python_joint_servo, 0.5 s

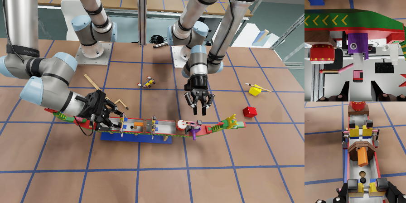R joints 87 -67 102 -125 -45 -90, 603 -88 162, 4 71 -71, 100 -6 -1, 56. L joints -82 -119 -140 63 78 182, 584 264 207, 96 -7 -27, 7 100 -1, 33. Camera 816 17 706, -50 7 -86, 2 100 6
right.servo_j([1.511, -1.173, 1.789, -2.186, -0.788, -1.574])
right.gripper.move(0.056)
left.servo_j([-1.437, -2.075, -2.443, 1.105, 1.360, 3.180])
left.gripper.move(0.033)

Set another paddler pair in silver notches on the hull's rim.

right.servo_j([1.511, -1.166, 1.794, -2.199, -0.787, -1.575])
right.gripper.move(0.016)
